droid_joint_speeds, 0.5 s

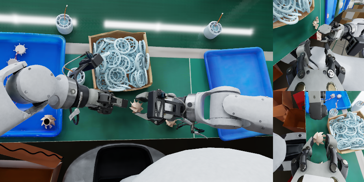R joints -37 -39 -3 -117 -47 -8 17, 247 37 143, 9 83 -55, 99 -12 0, 39. L joints 47 -23 -17 -111 -33 -2 -41, 251 101 173, -8 -83 -55, -5 -55 83, 45. Camera 152 181 863, 19 -19 -96, -3 -98 19

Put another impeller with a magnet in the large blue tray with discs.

[0.00, -0.23, 0.13, 0.00, 0.09, 0.05, 0.34, 1.00, 0.00, 0.00, 0.00, 0.00, 0.00, 0.00, 0.00, 0.62]
